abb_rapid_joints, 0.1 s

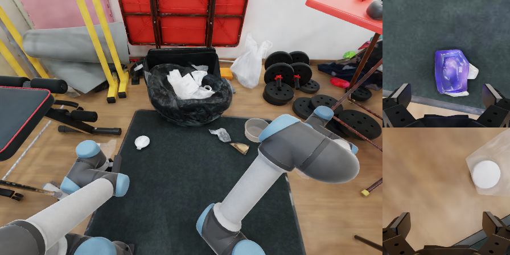R joints -227 -53 86 -123 -90 79, 561 -666 49, 0 0 -100, -80 60 0, 85. L joints -188 -98 144 -137 -90 75, 331 337 67, 1 -1 -100, -99 -11 -1, 85. Camera -55 -60 953, 64 1 -77, 2 -100 1
T_ROB_R: MoveAbsJ [-227.3,-52.8,85.9,-123.2,-90.2,79.0], vmax, fine, tool0;
T_ROB_R: g_MoveTo 84.9;
T_ROB_L: MoveAbsJ [-188.1,-98.2,144.1,-136.6,-90.4,75.3], vmax, fine, tool0;
T_ROB_L: g_MoveTo 84.8;

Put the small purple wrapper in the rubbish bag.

T_ROB_L: MoveAbsJ [-186.8,-98.0,145.2,-137.3,-89.9,75.9], vmax, fine, tool0;
T_ROB_L: g_MoveTo 84.7;
